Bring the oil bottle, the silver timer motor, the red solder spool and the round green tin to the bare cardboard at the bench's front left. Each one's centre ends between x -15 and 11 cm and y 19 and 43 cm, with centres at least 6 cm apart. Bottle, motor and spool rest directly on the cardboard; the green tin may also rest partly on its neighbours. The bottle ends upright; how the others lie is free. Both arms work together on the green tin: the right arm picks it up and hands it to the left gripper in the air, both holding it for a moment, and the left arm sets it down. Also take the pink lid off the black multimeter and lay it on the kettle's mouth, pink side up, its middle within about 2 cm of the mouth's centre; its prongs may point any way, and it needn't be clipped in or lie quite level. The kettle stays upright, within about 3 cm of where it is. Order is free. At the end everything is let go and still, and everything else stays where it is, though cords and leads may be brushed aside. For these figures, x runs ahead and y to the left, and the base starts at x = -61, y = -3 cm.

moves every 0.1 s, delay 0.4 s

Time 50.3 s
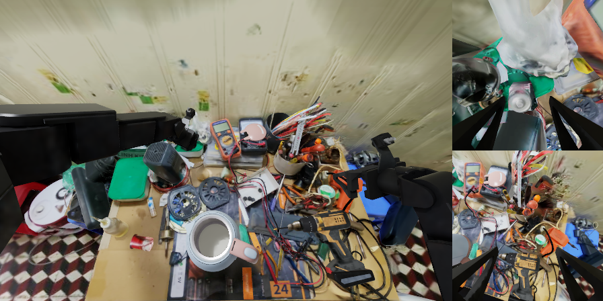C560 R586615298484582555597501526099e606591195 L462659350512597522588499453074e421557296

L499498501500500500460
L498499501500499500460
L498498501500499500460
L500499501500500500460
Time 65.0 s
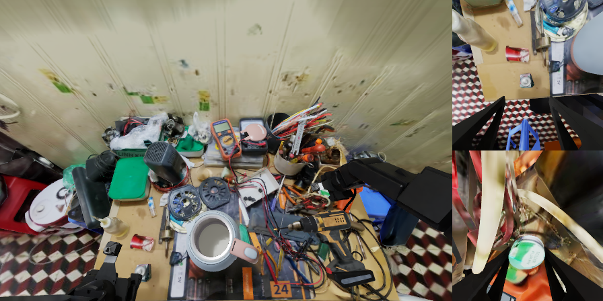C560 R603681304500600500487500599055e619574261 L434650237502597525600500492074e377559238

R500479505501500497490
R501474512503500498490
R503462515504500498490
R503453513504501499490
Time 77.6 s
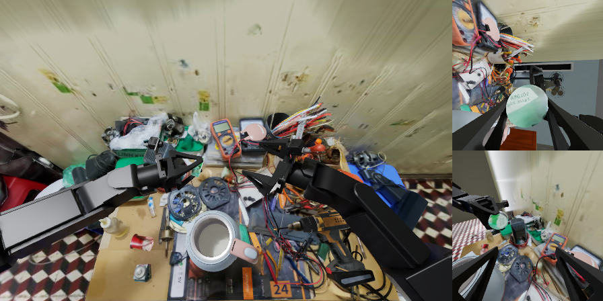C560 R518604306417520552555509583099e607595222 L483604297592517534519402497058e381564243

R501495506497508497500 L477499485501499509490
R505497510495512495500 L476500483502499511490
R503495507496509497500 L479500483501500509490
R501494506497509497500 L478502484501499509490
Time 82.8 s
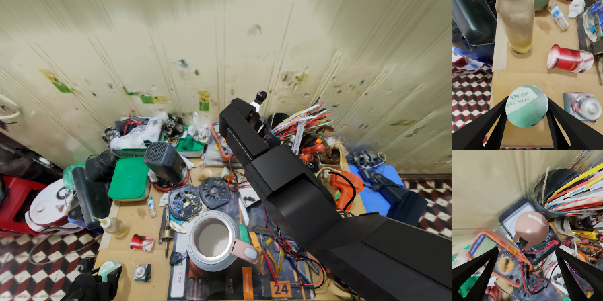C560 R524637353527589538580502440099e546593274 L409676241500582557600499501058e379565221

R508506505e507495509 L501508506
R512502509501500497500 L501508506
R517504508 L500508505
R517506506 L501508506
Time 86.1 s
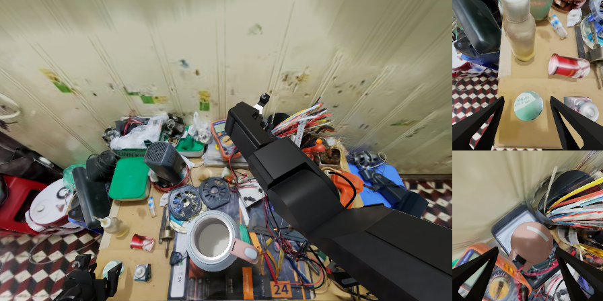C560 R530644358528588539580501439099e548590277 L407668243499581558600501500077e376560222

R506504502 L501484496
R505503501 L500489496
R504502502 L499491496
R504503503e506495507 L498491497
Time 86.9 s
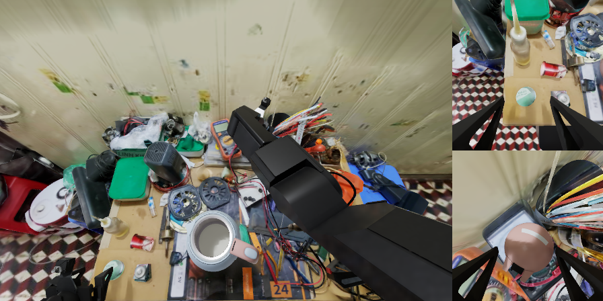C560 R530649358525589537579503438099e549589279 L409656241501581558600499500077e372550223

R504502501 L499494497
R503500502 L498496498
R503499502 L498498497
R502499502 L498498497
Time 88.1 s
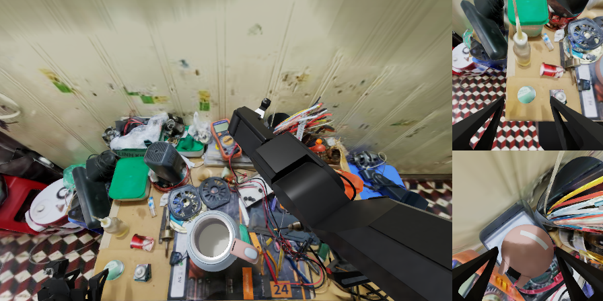C560 R532650359528588538579501439099e550588281 L408652241500582558600500500077e371547223

hold
R500500500500500500460
R500500500500500500460
R500500499500500500460
R500500500500500500460
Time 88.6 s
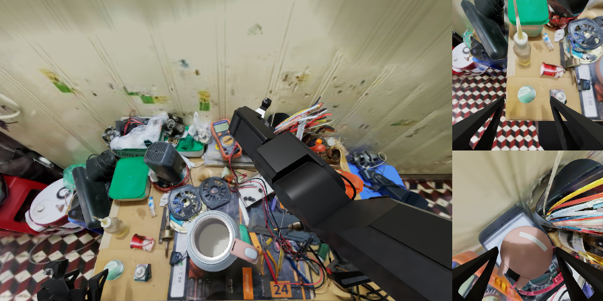C560 R533650359528588538579501439095e550588281 L408652241500582558600500500077e371547223

R500500500500500500460
R500492499
R500483499
R499468500502497500490
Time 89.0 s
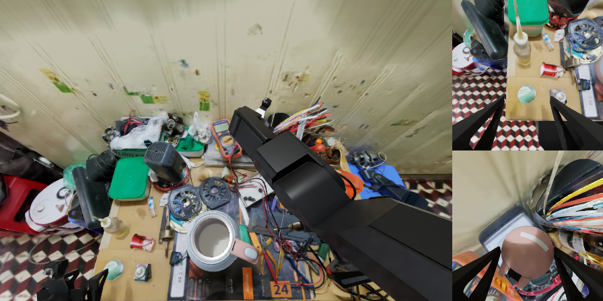C560 R533650359528588538579501439091e550588281 L408652240500582558600500500077e371547223

R495458499503494500490
R493457497504489500490
R491461492503486500490
R493470492503489500490
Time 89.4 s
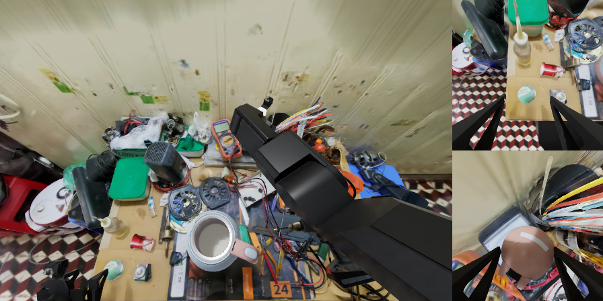C560 R534643358528589535579499439091e556587282 L408652240500582558600500500077e371547223

R493478494503491500490
R492488496502495501490
R494494499502497500490
R496498499
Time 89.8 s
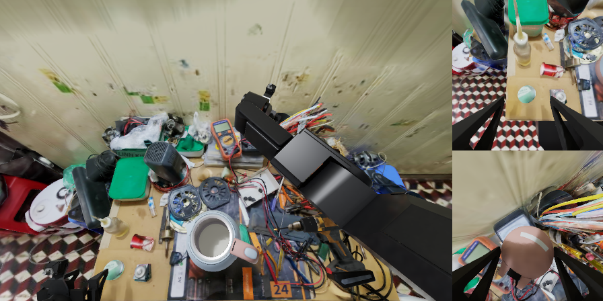C560 R533631355524589539586499449091e564587283 L408652240500582558600500500077e371547223

R497498499
R497498499
R497498500
R498499499
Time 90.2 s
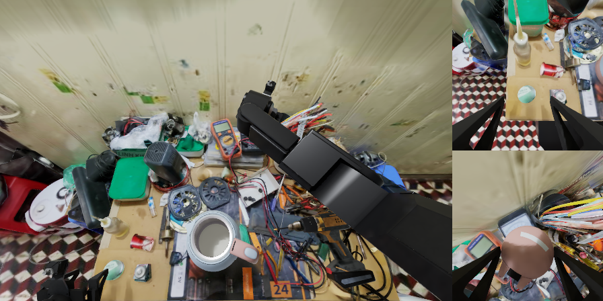C560 R532629354522589540588500453091e567586283 L408652240500582558600500500077e371547223

R498500499
hold
hold
hold
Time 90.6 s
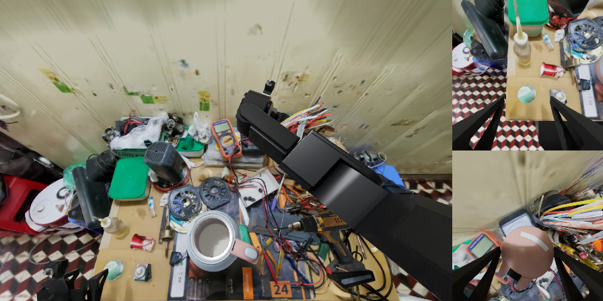C560 R532628354522589541589500454091e567586283 L408652240500582558600500500077e371547223

R496499493501497500490
R493497485502493500490
R489497473502488501490
R488499466502484500490
R491499476502489500490
R489496477502489501490
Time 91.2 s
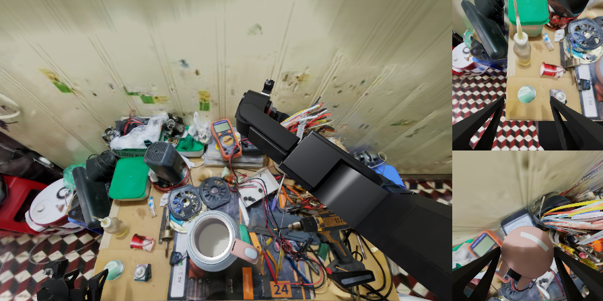C560 R530626353520587544591501458091e569587281 L408652240500582558600500500077e371547223

R486493472502485501490
R491494476502488500490
R491499472501488500490
R486496470503485500490
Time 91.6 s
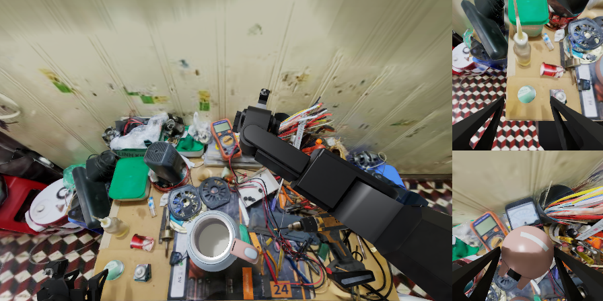C560 R526626342512586549596501473091e576590276 L408652240500582558600500500077e371547223

R490496474502489501490
R490499472501489501490
R487495471502486500490
R489497472501488500490
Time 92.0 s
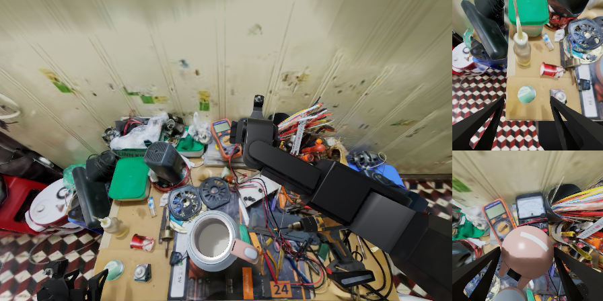C560 R521623332503584554600501492091e581591273 L408652240500582558600500500077e371547223

R489499470500488500490
R488497468501487500490
R489497468501488500490
R488498467500488500490
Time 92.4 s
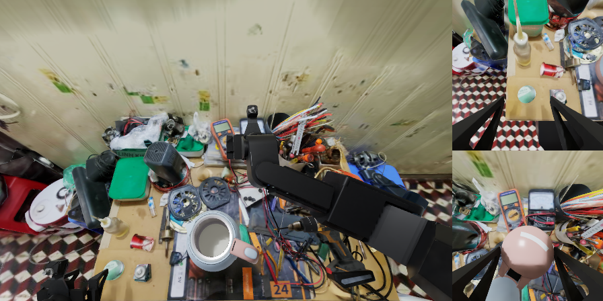C560 R517622322494583555600502508091e585592269 L408652240500582558600500500077e371547223

R486498466500487500490
R486497464500487500490
R486499463499488500490
R485499463498489500490
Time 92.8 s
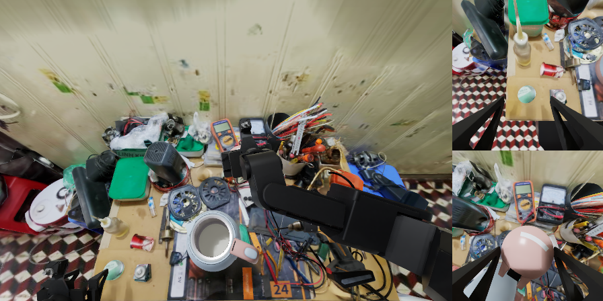C560 R512621310485582556597500525091e587593266 L408652240500582558600500500077e371547223

R485499463498489500490
R484500462498489500490
R484499462498490500490
R482499461498489500490
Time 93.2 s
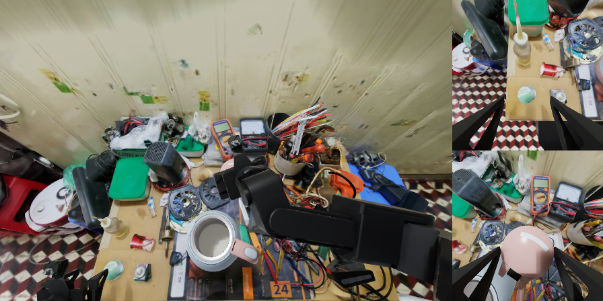C560 R507619297477582553591499541091e588594263 L408652240500582558600500500077e371547223

R480498461498489501490
R478497461497490502490
R476496461497490502490
R477501463497490501490
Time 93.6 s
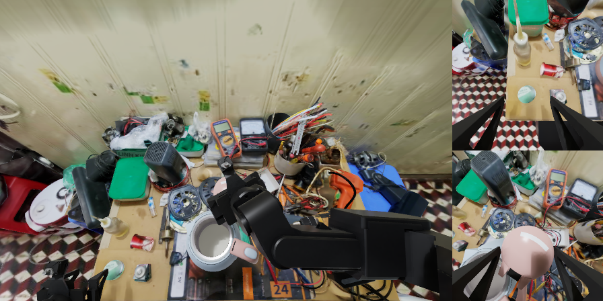C560 R503620284472583548585498553091e586596260 L408652240500582558600500500077e371547223

R480506467496492500490
R484508473497494499490
R487511482498496499490
R491514489497498499490e494507486
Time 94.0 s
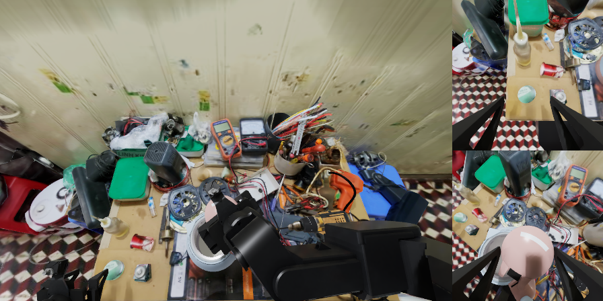C560 R496620270466584542577499564091e583599257 L408652240500582558600500500077e371547223

R493514492497500499490e496506486
R495512494497501499490
R494509497
R493508498
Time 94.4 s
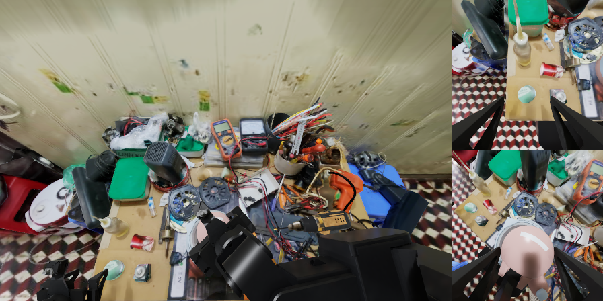C560 R493623262465586537572499569091e580601253 L408652240500582558600500500077e371547223

R493508496498500499490
R494509495
R493508495
R494506496
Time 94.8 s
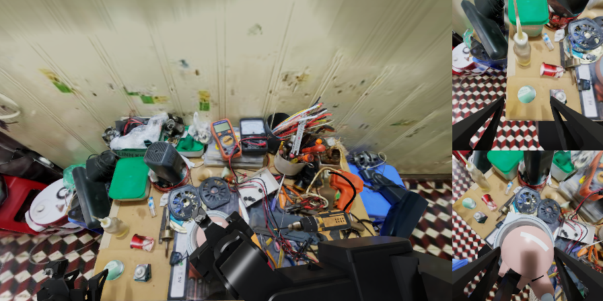C560 R493627261466587536573500569091e580602251 L408652240500582558600500500077e371547223

R494503496
R494501497
R494501497
R494501497
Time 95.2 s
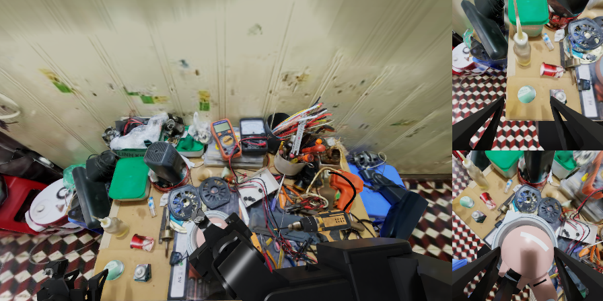C560 R493629260467588536573499568091e580602250 L408652240500582558600500500077e371547223

R494501497
R496501498
R498501499
R499501499
hold
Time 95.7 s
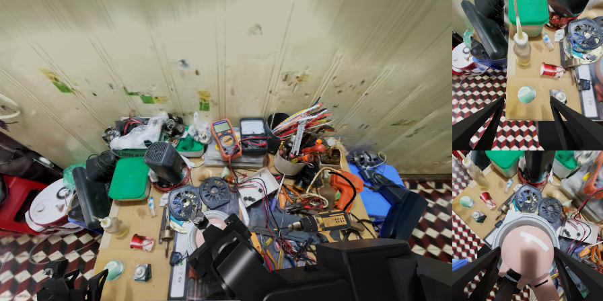C560 R492629260467588535573500568091e579603250 L408652240500582558600500500077e371547223

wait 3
R500501499499500500514
R500501499499500500510
R500500500500500500509
hold
R500499502
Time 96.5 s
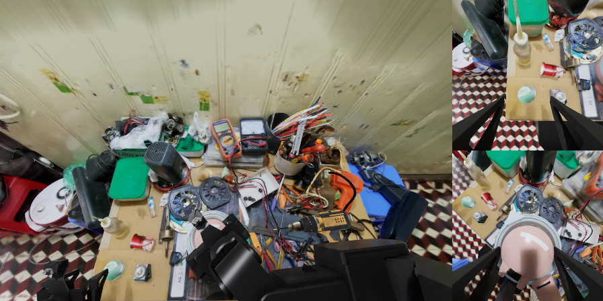C560 R491629260467588534573501568091e579603250 L408652240500582558600500500077e371547223

R500499502
R500499502
R500489502
R500479502
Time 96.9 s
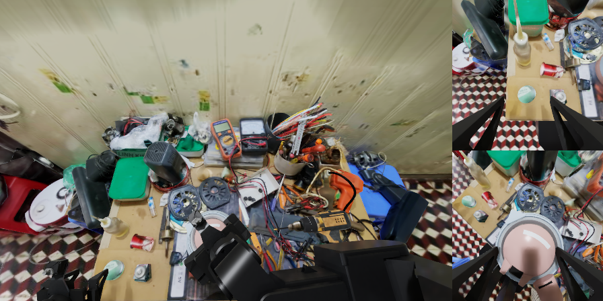C560 R491630259467588534573501568099e578603250 L408652240500582558600500500077e371547223

R504467508505500505500
R510459515509500510500
R521466517511499510500e534491497
R531476519512500509500e546487494
R529486515508502506500
R520491506504500504500
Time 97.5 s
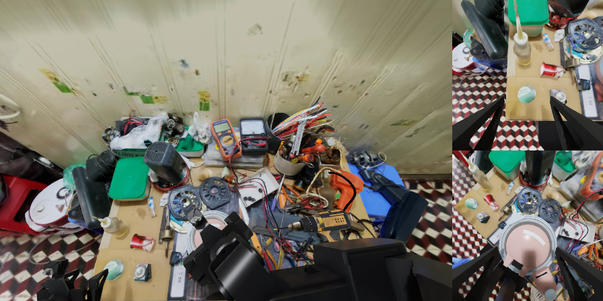C560 R491620261462585538573502568099e581602250 L408652240500582558600500500077e371547223

R510494504502500503500
R509499502
R506500501
R507500502
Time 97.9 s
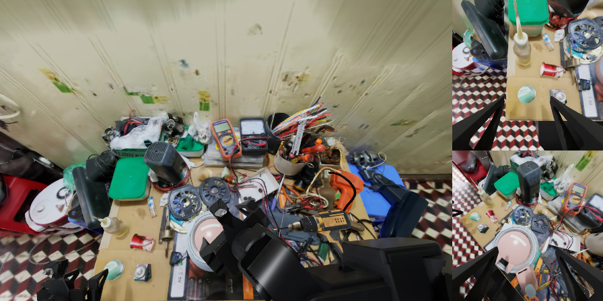C560 R499612266453574548572501569099e591599250 L408652240500582558600500500077e371547223

R506500502
R506501501
R505501501
R503500501
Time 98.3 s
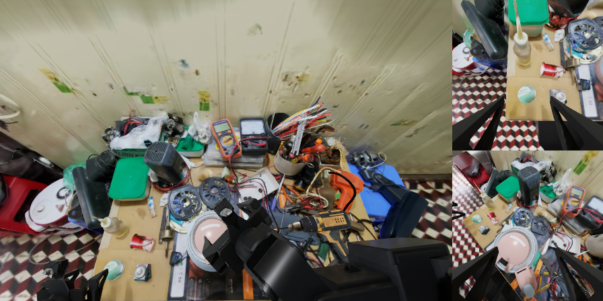C560 R499612266452573549572501569099e593598250 L408652240500582558600500500077e371547223

R502500501
hold
hold
hold
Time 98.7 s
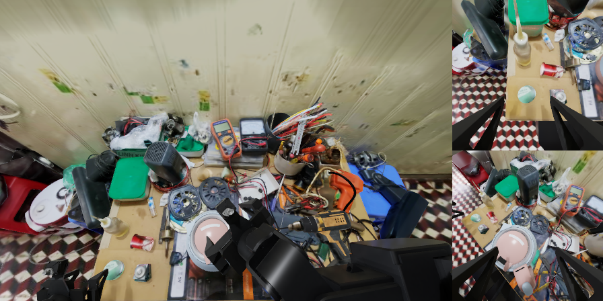C560 R500612266453574549572501569099e593598250 L408652240500582558600500500077e371547223

hold
hold
hold
hold
hold
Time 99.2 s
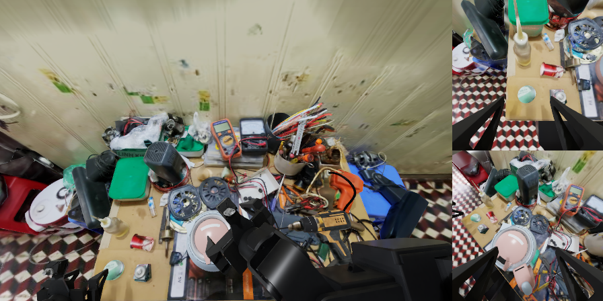C560 R501612267453574549572501569099e594598250 L408652240500582558600500500077e371547223

hold
hold
hold
hold
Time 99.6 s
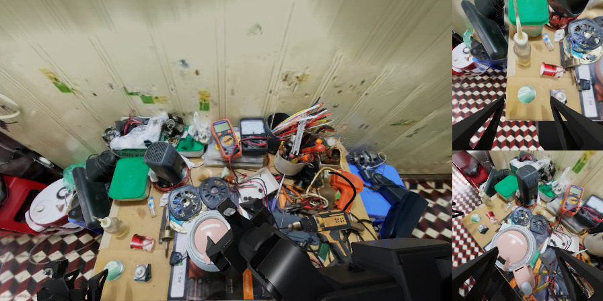C560 R501612267453574549572501569099e594598250 L408652240500582558600500500077e371547223

hold
hold
hold
hold
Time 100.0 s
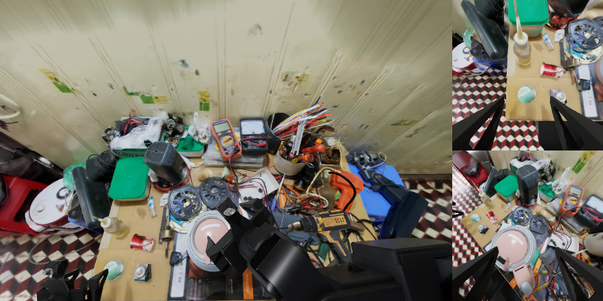C560 R501612267453574549572501569099e594598250 L408652240500582558600500500077e371547223

done
